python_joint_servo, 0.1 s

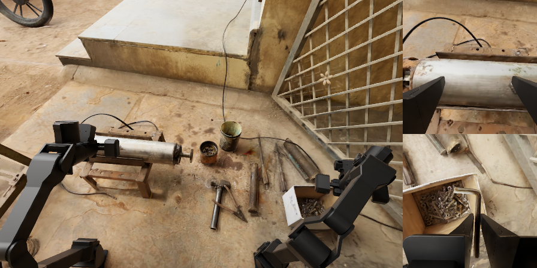R joints -49 87 88 -74 9 -33, 188 -570 211, 8 -32 -94, -31 -91 29, 7. L joints -1 69 73 -45 0 0, 346 302 272, 75 -2 -66, -3 -100 0, 86. Camera -68 -68 863, 62 0 -78, 1 -100 1
right.servo_j([-0.860, 1.520, 1.543, -1.291, 0.152, -0.580])
right.gripper.move(0.007)
left.servo_j([-0.022, 1.205, 1.270, -0.782, 0.007, 0.004])
left.gripper.move(0.086)

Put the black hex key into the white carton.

right.servo_j([-0.860, 1.525, 1.530, -1.273, 0.152, -0.575])
right.gripper.move(0.000)
